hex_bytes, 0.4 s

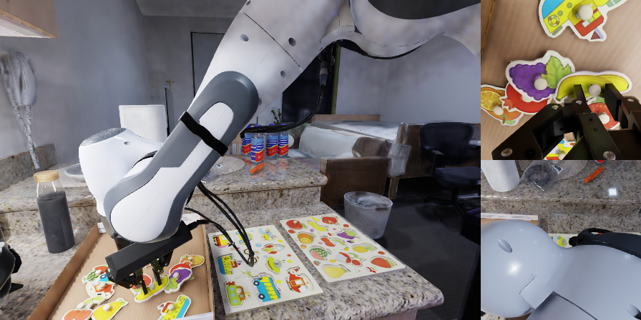R -200 388 432, 3 98 19, -76 15 -64, 26. Camera 413, 0 25 97, 100 0 0

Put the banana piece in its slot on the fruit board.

8008008008068047FFB3B
